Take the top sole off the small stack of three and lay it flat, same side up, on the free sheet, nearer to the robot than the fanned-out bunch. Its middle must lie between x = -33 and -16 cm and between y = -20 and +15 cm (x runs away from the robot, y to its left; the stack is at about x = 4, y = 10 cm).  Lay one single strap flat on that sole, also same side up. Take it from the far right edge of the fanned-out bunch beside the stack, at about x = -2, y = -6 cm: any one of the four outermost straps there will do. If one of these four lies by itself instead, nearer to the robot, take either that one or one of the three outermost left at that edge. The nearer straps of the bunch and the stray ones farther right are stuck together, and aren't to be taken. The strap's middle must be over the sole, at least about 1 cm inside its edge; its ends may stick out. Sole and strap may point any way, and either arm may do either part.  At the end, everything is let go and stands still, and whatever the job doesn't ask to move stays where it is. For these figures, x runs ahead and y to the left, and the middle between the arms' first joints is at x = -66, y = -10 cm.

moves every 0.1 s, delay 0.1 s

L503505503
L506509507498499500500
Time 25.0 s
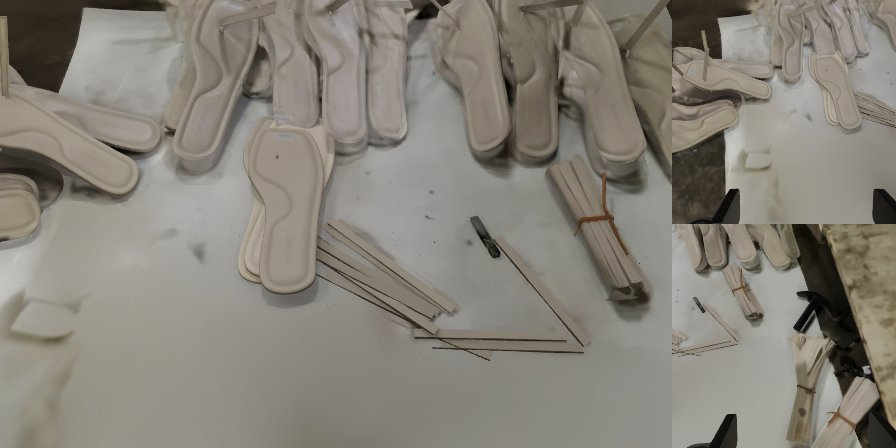C555 R590591292511588546597500476088 L437589327510587548598501478088

L515523517496499501500
L522536526493498501500
L532550537490497501500
L539561544488496501500
L544568550487496502500
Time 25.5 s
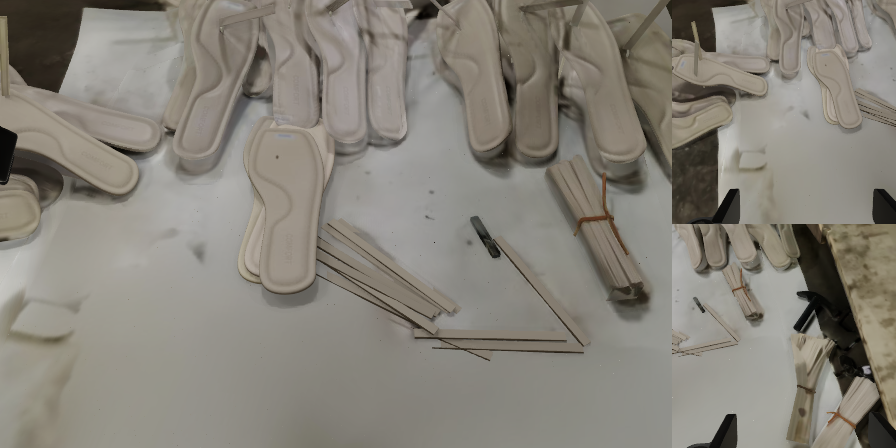C555 R590591292511588546597500476088 L441596333509589544598500479088

L547572552487495502500
L549574554486495502500
L550575554486495502500
L550575554486496502500
L550575555486496502500
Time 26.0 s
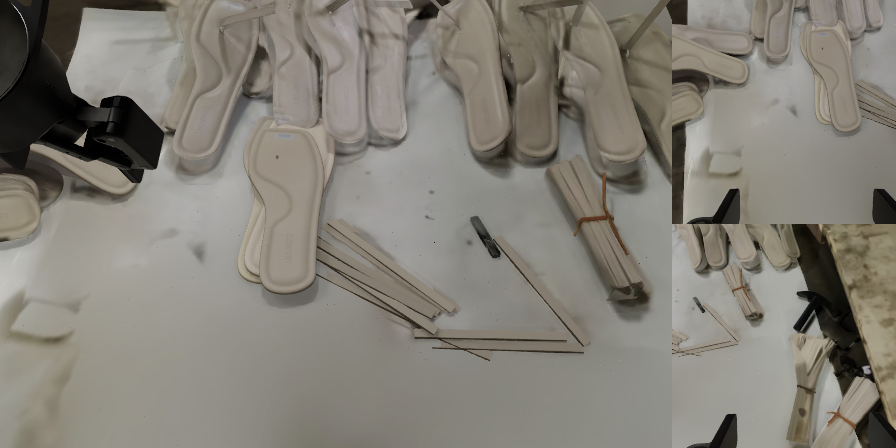C555 R590591292511588546597500476088 L456619350506595530599499485088

L549575555486496502500
L549575555486495502500
L549575555486495502500
L549575555486495502500
L548574553487496502500
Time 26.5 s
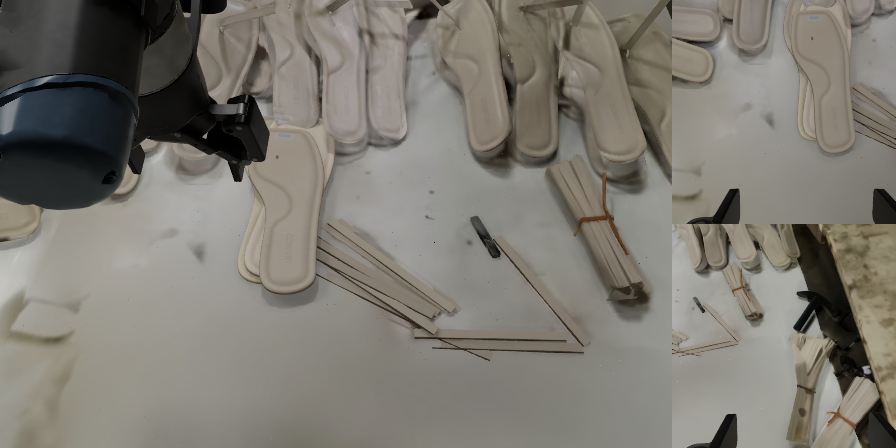C555 R590591292511588546597500476088 L471641367503599516599499489088

L547572552487496502500
L541564545488496502500
L536557540489497502500
L528544530492497501500
L521533523494498501500
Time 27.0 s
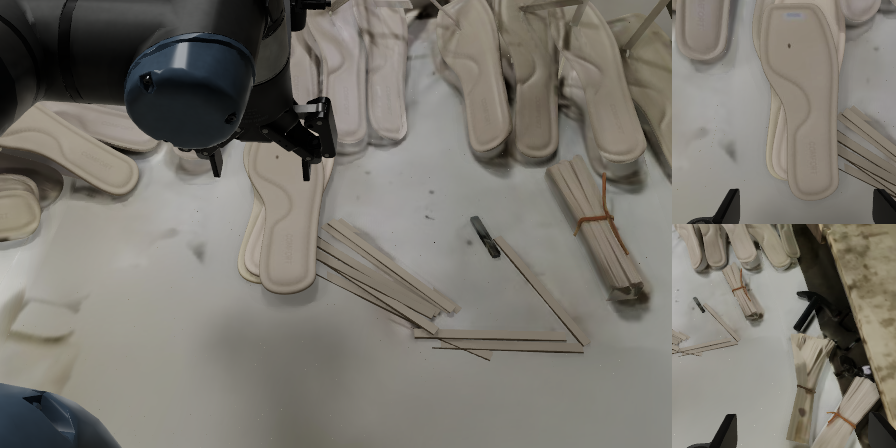C555 R590591292511588546597500476088 L483661381501600503600500493088

L513522514496499501500
L508513508
L504507504
L502504502
L501502501
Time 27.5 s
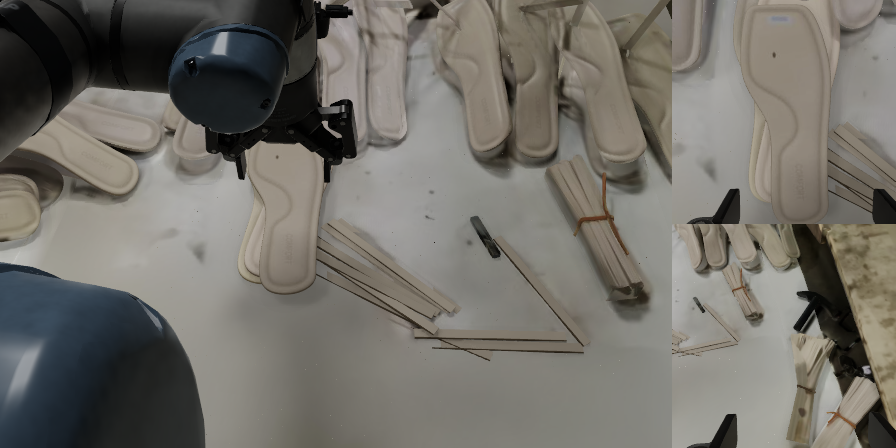C555 R590591292511588546597500476088 L486666384500600500600500494088

hold
hold
hold
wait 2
L500507500500500500488
L500514500500500500487
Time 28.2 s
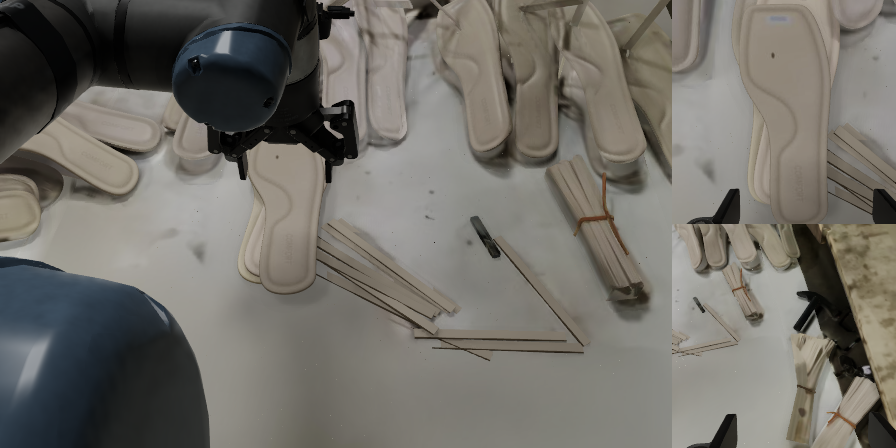C555 R590591292511588546597500476088 L487666384500600500600500494088

L499533501500500501488
L499549501
L499555501499500502493
L499555500
L500549500
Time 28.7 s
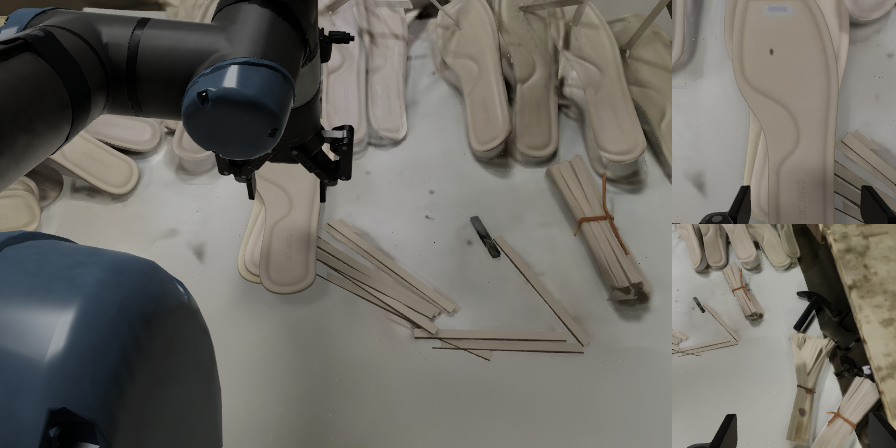C555 R590591292511588546597500476088 L486677385499600499600501494075

L500542499
L500534499
L500529499
L500520500
L500513500
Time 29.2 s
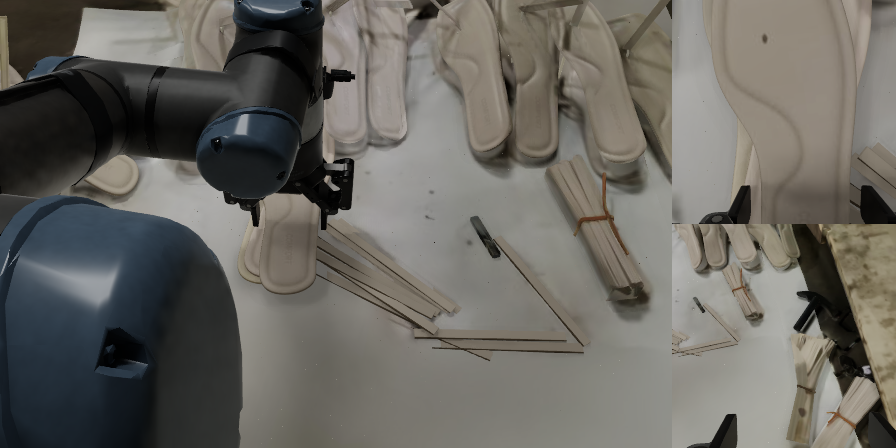C555 R590591292511588546597500476088 L486688385498600499600502494075

L500508500
L500504500
L500502499
hold
hold
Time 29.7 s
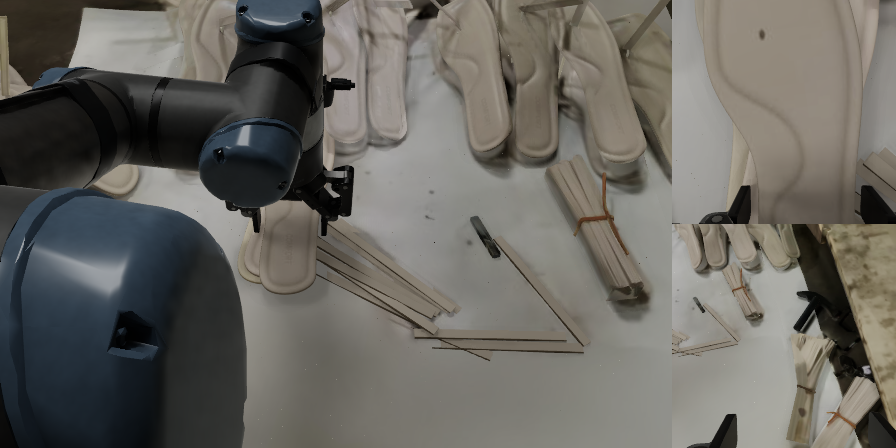C555 R590591292511588546597500476088 L486690385498600499600502494075

hold
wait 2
L500499500500500500460
L500499500500500500460
L500499500500500500460
hold
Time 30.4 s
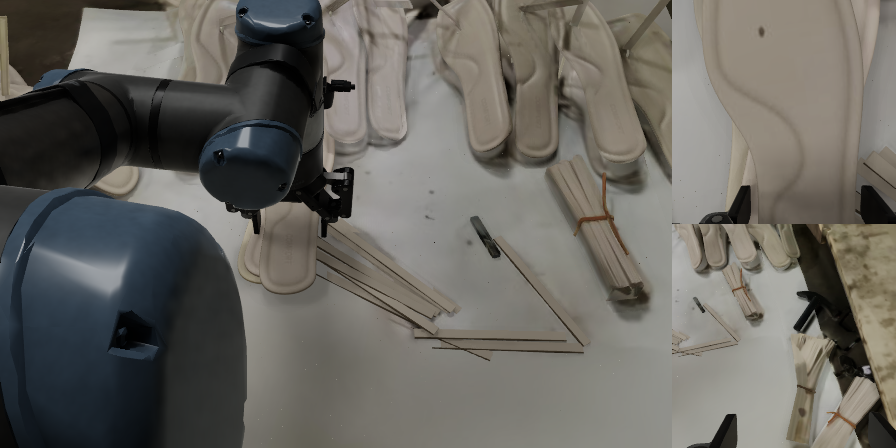C555 R590591292511588546597500476088 L486691384498600499600502494068

L500499500500500500460
L500500500500500500460
L500500500500500500460
L500500501500500500460
L500496500
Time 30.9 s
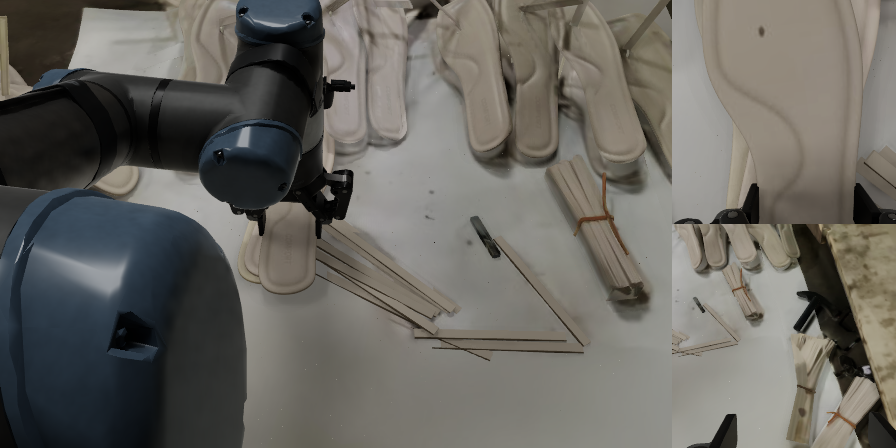C555 R590591292511588546597500476088 L486690384498600499600502494063

L500492500
L499491490
L499492481
L498492466
L497492454
L497486451501500499490
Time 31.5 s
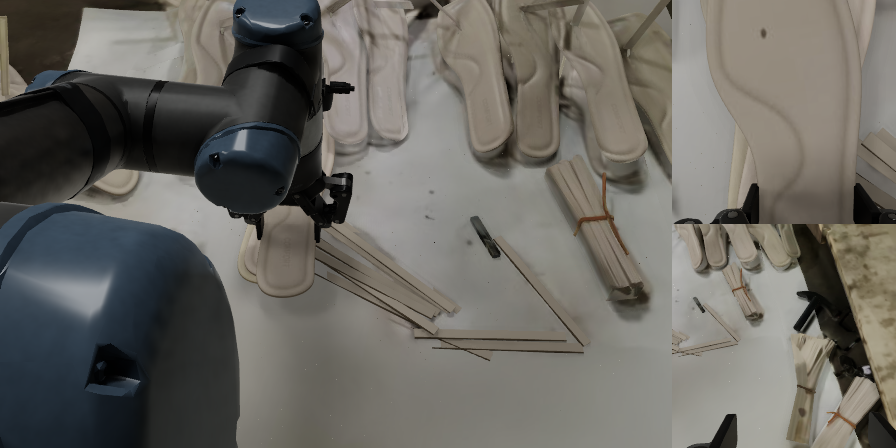C555 R590591292511588546597500476088 L486688379498600499600502494063

L496481451501500498490
L497481460
L498483469
L498488480
L499493489
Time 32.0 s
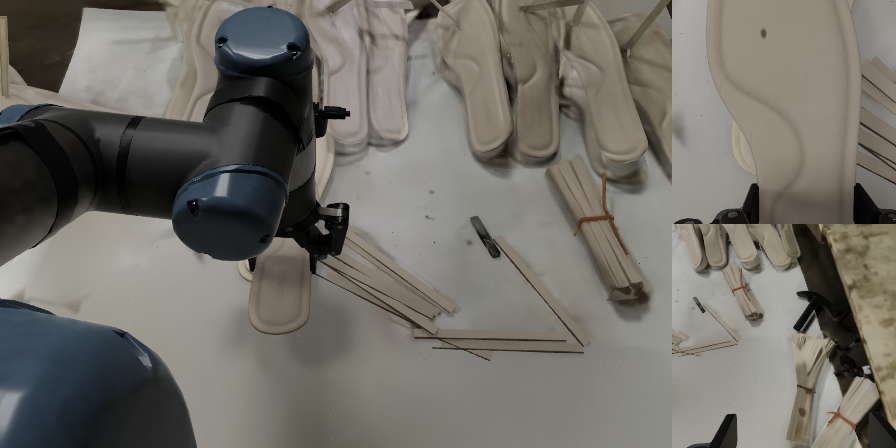C555 R590591292511588546597500476088 L485683367499600499600501494063

L499496494
L499499497
hold
hold
hold
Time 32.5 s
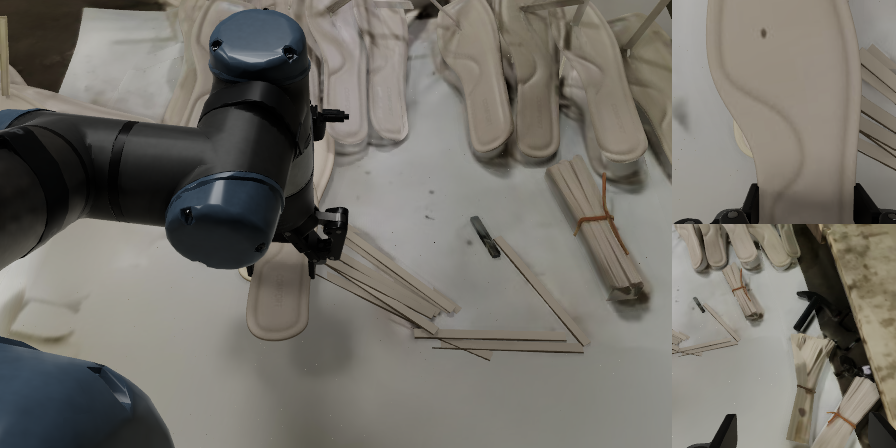C555 R590591292511588546597500476088 L485682365500600499600500494063

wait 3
L503500495501496499490
L506500490501493499490
L514501474502482499490
L522501460502473499490
L531502444503462499490
L538503432504454499490
L542503425504448499490
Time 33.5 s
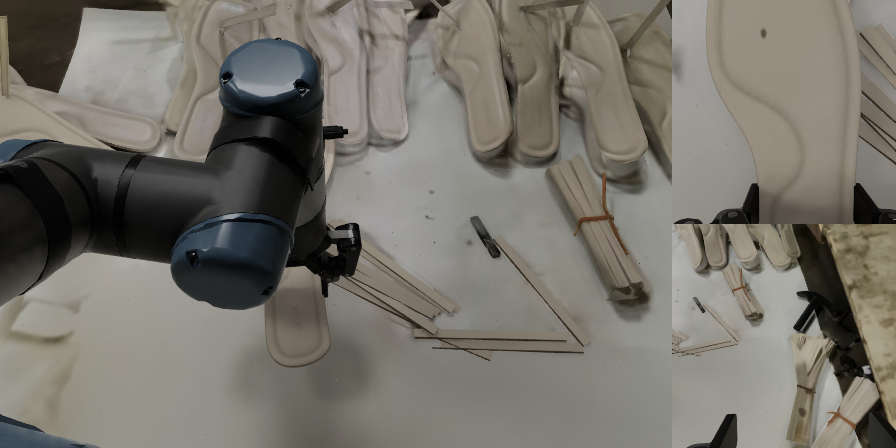C555 R590591292511588546597500476088 L491682355501600502598499520063

L543503420504446499490
L539504428504448499490
L534504436503452499490
L525513452502465500490
L519523464501477500490
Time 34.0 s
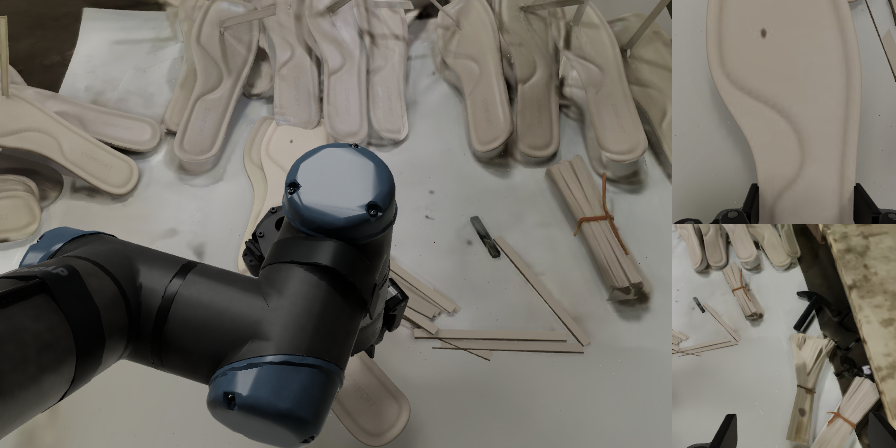C555 R590591292511588546597500476088 L502683333500600506575497566063

L512528477501487500490
L507531486500494500490
L503528492500497500490
L502523496
L501516498500499500518
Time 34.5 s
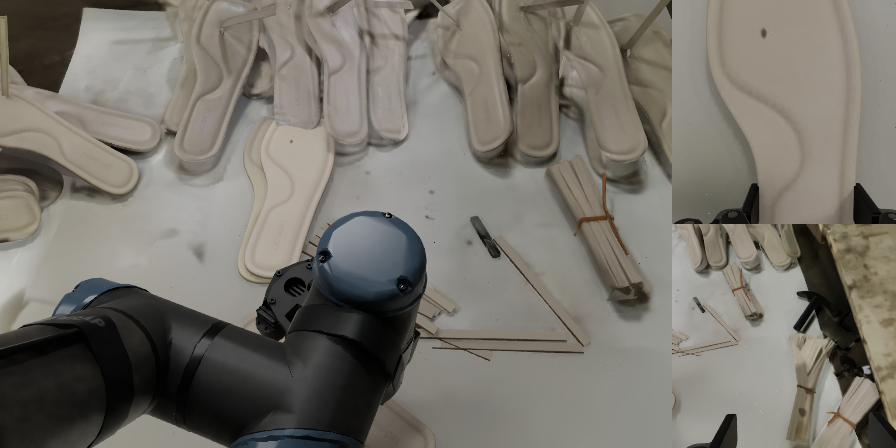C555 R590591292511588546597500476088 L505691328499600506567496574063

L501511499500500500518
L500507499500500500518
L500504499500500500518
L500503499500500501518
L500502499
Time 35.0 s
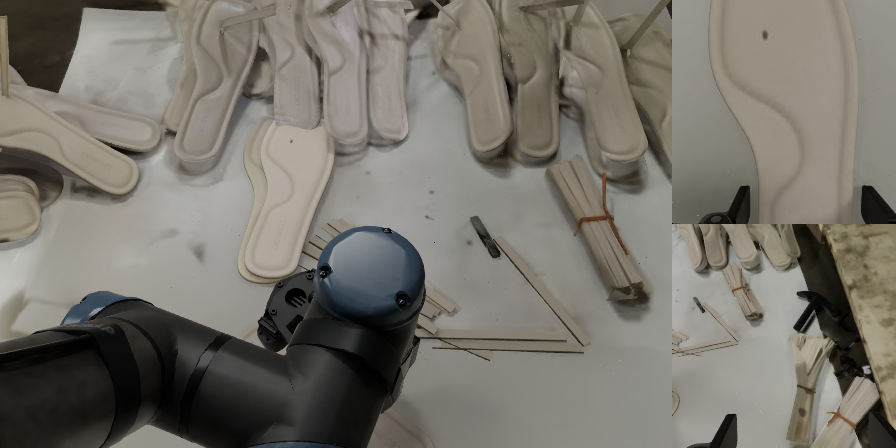C555 R590591292511588546597500476088 L505693328499600507567495574080

hold
hold
hold
L500494501
L500487501
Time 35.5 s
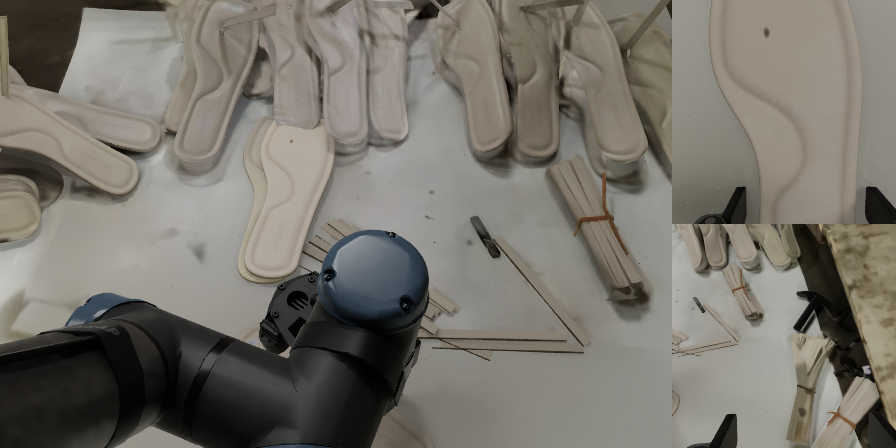C555 R590591292511588546597500476088 L505694327498600507567496574080

L502471504500500499460
L503457508500500499460
L510452524499500499460
L516453540
L523461558497500499460
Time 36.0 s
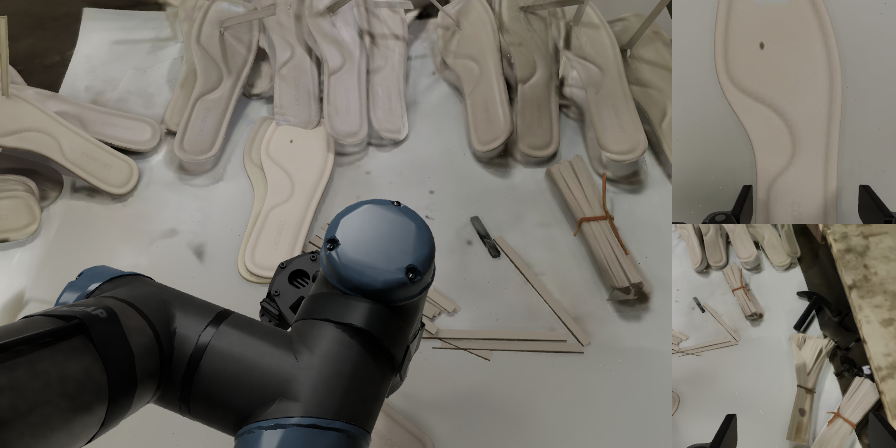C555 R590591292511588546597500476088 L507684331498600506567497574056

L529468572497500499463
L531477579496501499479
L532481582496501499479
L529485574496501499483
L526488566497501499493
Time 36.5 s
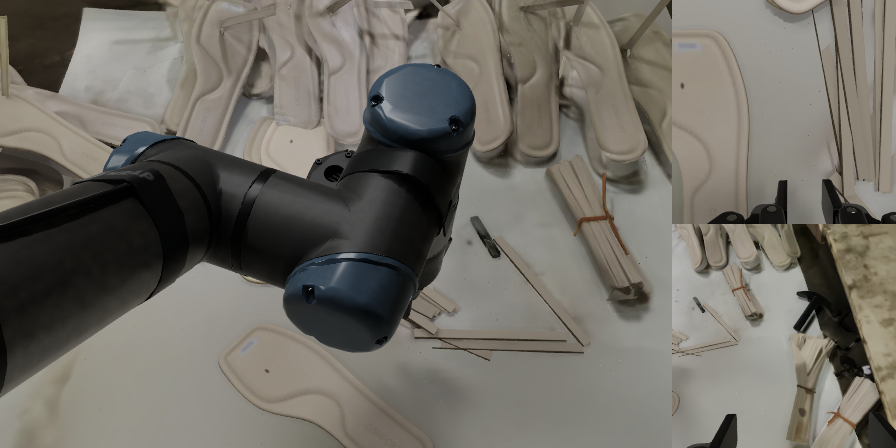C555 R590591292511588546597500476088 L516676353499600502567499574019

L519491550
L514493538
L509496524
L505497514
L502499508
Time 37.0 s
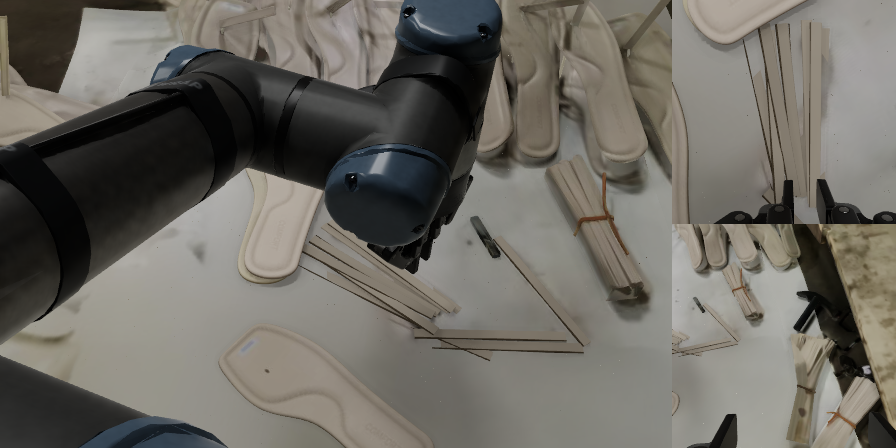C555 R590591292511588546597500476088 L521674365500600501568500574019

L501499504
L500499502
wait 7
L496504504
L492507509
L482516521
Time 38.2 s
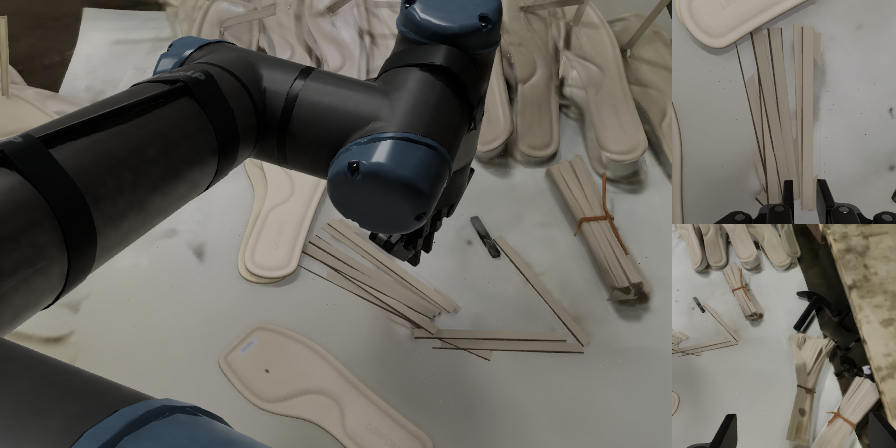C555 R590591292511588546597500476088 L521674366500600501568500574019

L473525532499499500500
L468530538
L466533541
L472534534
L478535526
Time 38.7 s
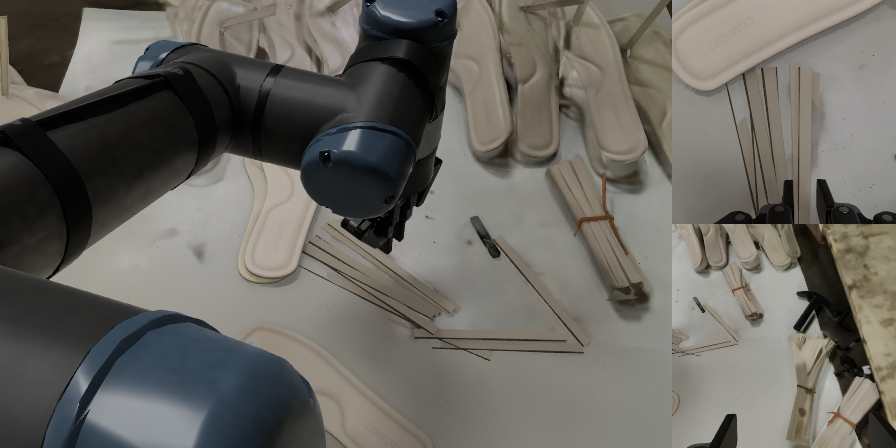C555 R590591292511588546597500476088 L513681375500600500567500574019

L486531517
L492528510
L496522505
L498518502
L499513500
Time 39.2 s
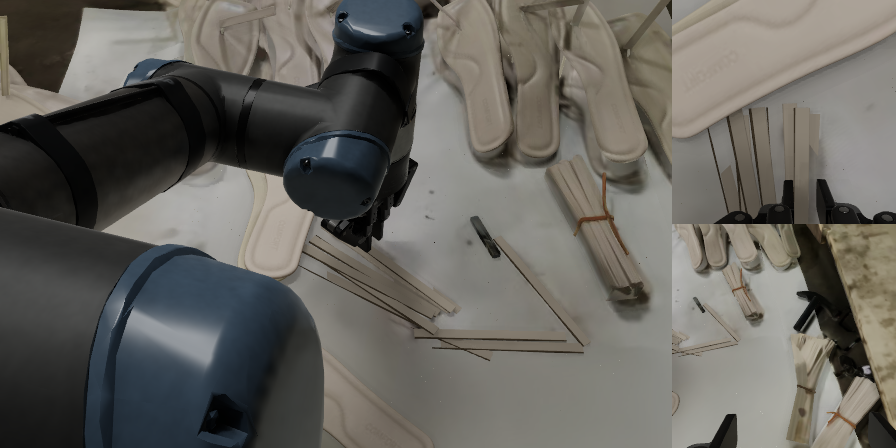C555 R590591292511588546597500476088 L509690381500600500567500574019

L500508500
L500505500
L500503500
L500503500
L500502500
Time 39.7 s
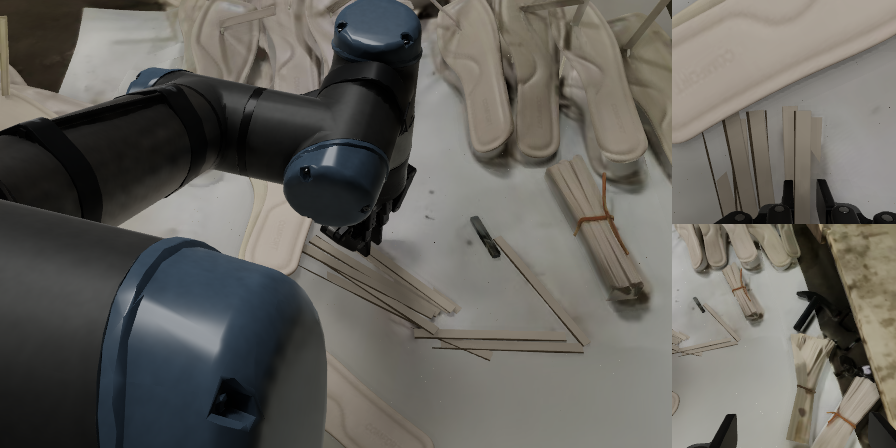C555 R590591292511588546597500476088 L509691381500600500567500574019

hold
hold
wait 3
L500500500500500500481
L500500500500500500481
L500500500500500500481
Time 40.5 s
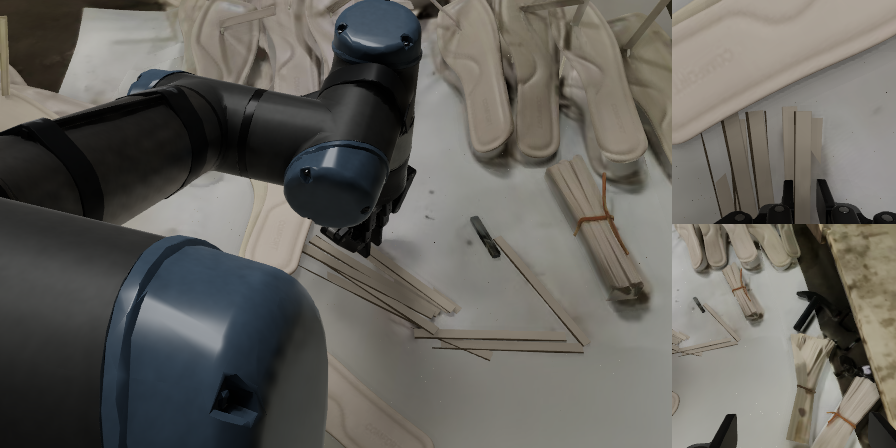C555 R590591292511588546597500476088 L509692381500600500567500574019

hold
L500500500500500500488
L500500500500500500491
L500500500500500500491
L500500500500500500491
L500493500
L499487499
L494478494
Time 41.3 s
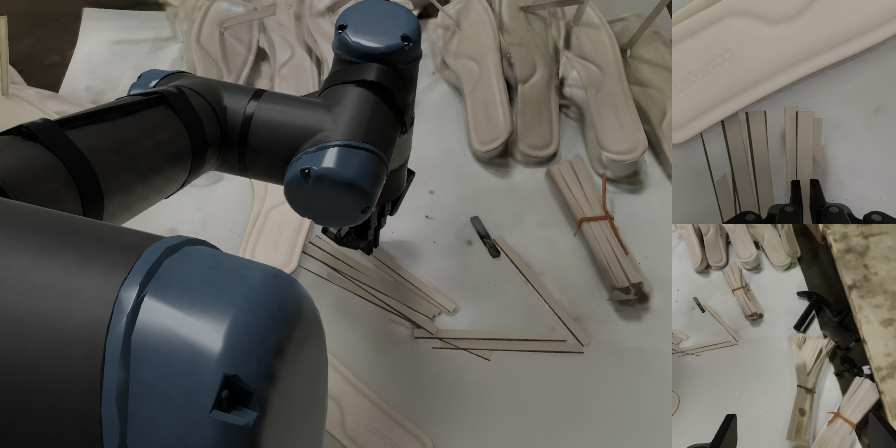C555 R590591292511588546597500476088 L509692380500600499567500574010

L489469489
L487471487
L486476485
L490483488
L493489492
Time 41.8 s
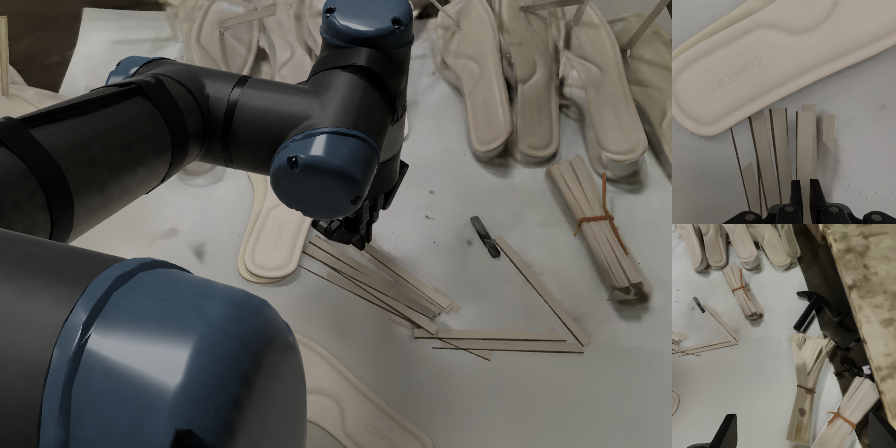C555 R590591292511588546597500476088 L506684377500600500567500574010

L496493495
L498496498
L499497499
L500498500
hold
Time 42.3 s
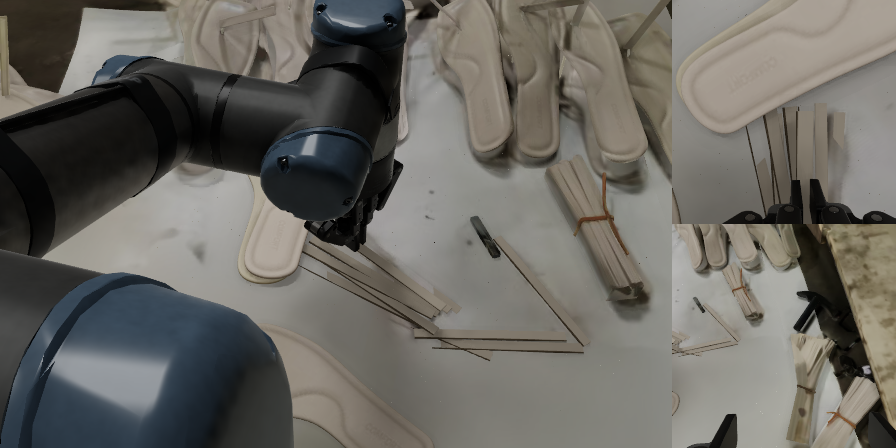C555 R590591292511588546597500476088 L505683376500600500567500574010

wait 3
L499500495
L497499490
L492498474
L488498460
L482496443
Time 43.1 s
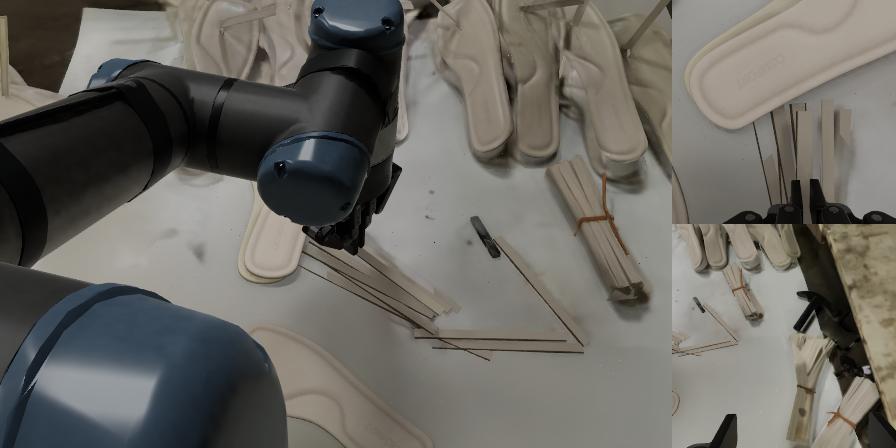C555 R590591292511588546597500476088 L504682372500600500567500574010

L477496429
L475495423
L475495421
L477496429
L480497437
